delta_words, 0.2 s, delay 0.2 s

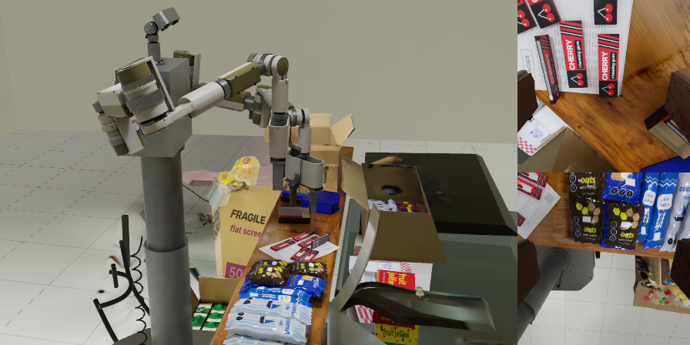R 54 531 1403, 0 100 1, -9 1 -100, 84. L 145 739 1712, 0 100 -1, -64 1 77, 83. Camera 865, 0 34 94, 100 0 0

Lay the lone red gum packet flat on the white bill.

R right 0 tipaway 0 L right 4 up 26 tipaway 0 open 1
